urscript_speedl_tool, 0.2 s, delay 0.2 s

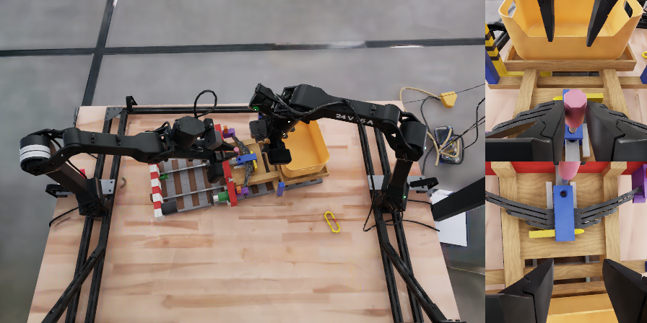R 52 844 455, -34 94 3, -16 -9 98, 35. L -39 854 435, 85 49 19, 21 0 -98, 14. Camera 1017, -1 90 43, 100 1 0

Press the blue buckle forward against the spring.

speedl(in_tool([-0.002, -0.007, 0.057, 0.14, -0.30, -0.05]), a=5) # right
rq_move(140) # right
speedl(in_tool([0.000, 0.000, 0.000, 0.00, 0.00, 0.00]), a=5) # left
rq_move(255) # left
